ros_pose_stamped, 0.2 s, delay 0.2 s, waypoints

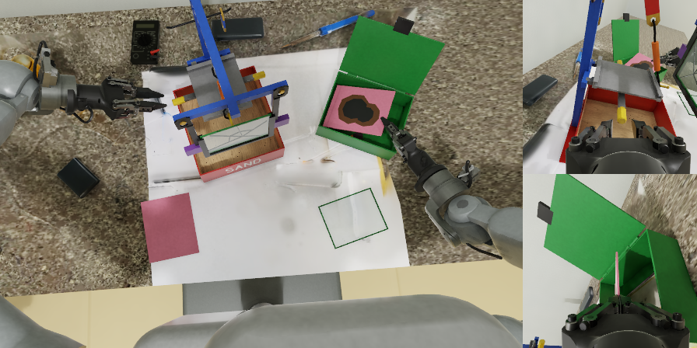R 477 -314 86, 87 36 -33, -18 -40 -90, 3. L 525 194 175, 9 -87 -48, -93 -25 27, 29. Camera 129 1 1044, 24 -2 -97, -7 -100 0
right_pose: {position: {x: 0.4768, y: -0.3142, z: 0.0863}, orientation: {x: -0.740, y: 0.346, z: -0.388, w: 0.427}}
right_gripper: {position: 0.0029}
left_pose: {position: {x: 0.5248, y: 0.1936, z: 0.1747}, orientation: {x: 0.721, y: -0.469, z: 0.322, w: 0.396}}
left_gripper: {position: 0.0293}

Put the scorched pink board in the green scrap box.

right_pose: {position: {x: 0.4756, y: -0.3148, z: 0.0831}, orientation: {x: -0.740, y: 0.347, z: -0.389, w: 0.425}}
right_gripper: {position: 0.0142}
left_pose: {position: {x: 0.5247, y: 0.1927, z: 0.1745}, orientation: {x: 0.723, y: -0.465, z: 0.320, w: 0.397}}
left_gripper: {position: 0.0297}
